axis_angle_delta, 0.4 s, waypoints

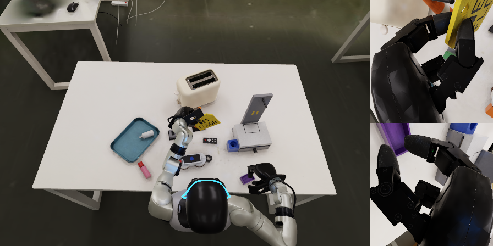R 157 -259 49, -9 16 -98, 91 42 -1, 17, tips 6 73 129, 4 98 125, -40 45 61. L 403 -6 161, 4 -78 -63, -99 -13 10, 5, tips 0 -83 127, 0 -90 129, -41 -42 56. Camera -120 48 1046, 50 1 -87, 1 -100 0

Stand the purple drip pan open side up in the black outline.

right position: 0.0 0.0 0.0; rotation: -0.09 -0.96 -0.26 0.1; gripper: 1.5; thumb: 0.0 0.0 0.0; index: 0.0 -0.1 0.0
left position: 0.6 -0.4 -0.2; rotation: 0.82 0.45 0.36 4.5; gripper: 0.0; thumb: 0.0 0.0 0.0; index: 0.0 -0.1 0.0
